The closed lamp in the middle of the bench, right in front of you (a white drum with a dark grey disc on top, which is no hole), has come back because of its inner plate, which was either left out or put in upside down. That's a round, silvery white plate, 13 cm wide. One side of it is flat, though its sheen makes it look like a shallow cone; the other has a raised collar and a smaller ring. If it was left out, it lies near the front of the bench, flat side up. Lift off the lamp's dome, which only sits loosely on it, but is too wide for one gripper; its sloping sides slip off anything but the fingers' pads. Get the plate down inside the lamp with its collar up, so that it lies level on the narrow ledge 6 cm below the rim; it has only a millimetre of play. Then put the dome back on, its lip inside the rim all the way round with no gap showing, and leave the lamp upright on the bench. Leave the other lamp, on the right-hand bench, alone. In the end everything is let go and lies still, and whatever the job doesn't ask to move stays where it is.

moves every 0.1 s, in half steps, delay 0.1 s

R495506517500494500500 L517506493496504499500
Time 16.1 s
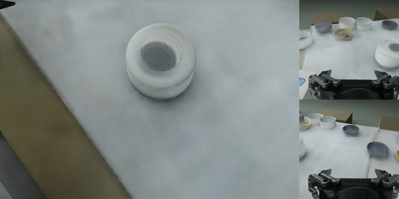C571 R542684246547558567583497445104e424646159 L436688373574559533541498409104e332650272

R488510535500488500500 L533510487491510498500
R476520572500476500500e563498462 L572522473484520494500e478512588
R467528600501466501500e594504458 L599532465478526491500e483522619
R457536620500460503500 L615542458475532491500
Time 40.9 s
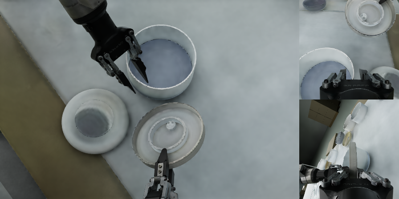C571 R508696293507535593536586465017e469640144 L497721332548570448426500432032e371658358

hold
L500458503500500500540
L501414501500500500540
L513390474497500495540
L517398445495500490526
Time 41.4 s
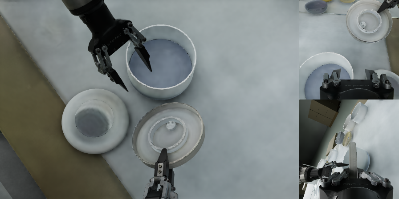C571 R508696293507535593536586465017e469640144 L497711332548571448427499431067e370657360

L515412414494498489515
L517420400494498489506
L524446398494500492500
L529468411495500493500
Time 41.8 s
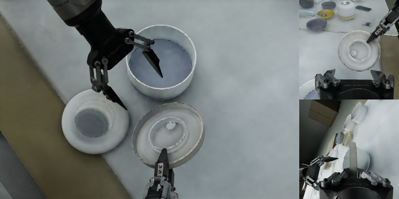C571 R508696293507535593536586465017e469640144 L501696317554566447429501429087e370659358

L536510427
L540538437
L530538460
L519522476
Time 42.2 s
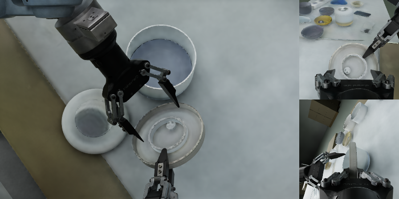C571 R508696293507535593536586465017e469640144 L508698304555564446429502429087e377665353

L509508492
L504502493
L501500496500502500468
L501500496500502500467
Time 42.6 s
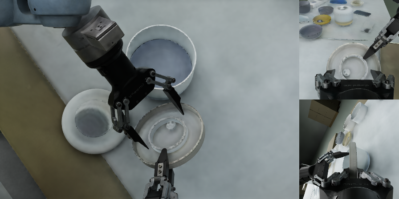C571 R508696293507535593536586465017e469640144 L510700302555564446429501429083e379666352

L501498496500502500475
L501498499500500500485
L501500499500500500485
L501500499500500500485
R497500500500500503529
R499498499500500503529
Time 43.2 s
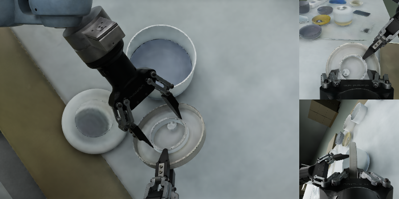C571 R509696293508535593536586464019e469639143 L510700302555564446429501430070e379666352

R497488470500500500525
R498480442500500500508
R488488433498494493540 L499500507
R482498436498488485540 L499500513
